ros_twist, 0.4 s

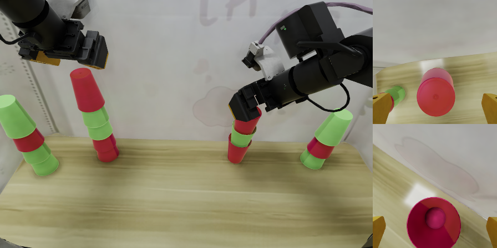R 313 -124 213, 53 33 -78, 52 -86 -1, 94. L 340 245 301, 47 -9 -88, -19 -98 0, 82. Camera -84 56 544, 70 -6 -71, -6 -100 2

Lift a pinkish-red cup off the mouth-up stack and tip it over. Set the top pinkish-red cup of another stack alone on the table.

right_twist: {linear: {x: -0.001, y: 0.005, z: -0.027}, angular: {x: 0.00, y: -0.01, z: 0.00}}
right_gripper: {position: 0.094}
left_twist: {linear: {x: 0.000, y: 0.003, z: -0.025}, angular: {x: -0.01, y: -0.01, z: 0.00}}
left_gripper: {position: 0.082}
